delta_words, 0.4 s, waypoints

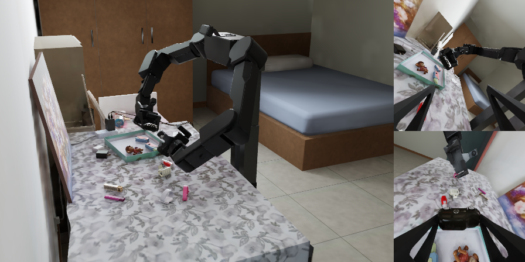R -223 654 1846, 28 33 -90, -86 -33 -39, 76. L -116 622 1662, -34 -19 92, 70 -70 11, 98. Base. Camera 803, 0 34 94, 100 0 0

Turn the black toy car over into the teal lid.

R left 30 down 10 away 30 tipaway 17 cw 6 tipright 6 close 41 L near 2 tipaway 0 open 1 B500500499
